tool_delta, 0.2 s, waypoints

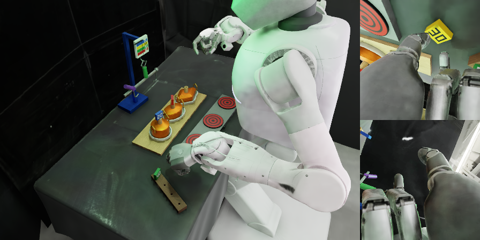R 96 597 1070, -16 28 -95, 96 -16 -21, 45, tips -48 -69 200, -46 -124 200, -24 -79 95, -4 -82 90, 15 -87 80. L -17 832 663, -7 95 31, -98 0 -22, 29, tips -47 77 196, -44 115 196, -25 78 98, -4 80 93, 15 85 83. Camera 870, -1 68 73, 100 2 0

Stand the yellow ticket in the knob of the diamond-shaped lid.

R581480415522519525504t500499500i500501500r500500500 L500500500500500500502t500501500i500499500m500500500r500500500
